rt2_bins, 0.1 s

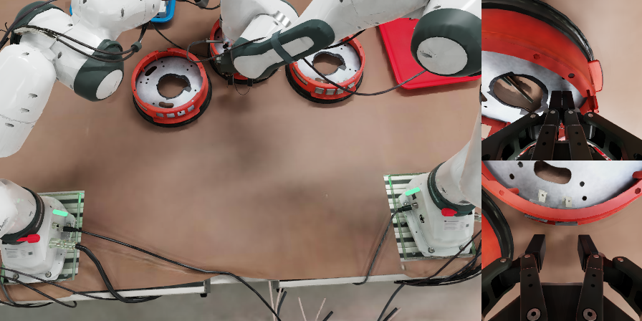R 369 -28 58, -1 1 -100, -14 -99 -1, 42. L 568 -72 48, -11 -39 -92, 94 -33 3, 0. Camera -249 8 1085, 34 -2 -94, -7 -100 0

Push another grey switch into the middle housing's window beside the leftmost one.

0 128 128 128 128 128 128 249 128 128 128 128 128 128 255
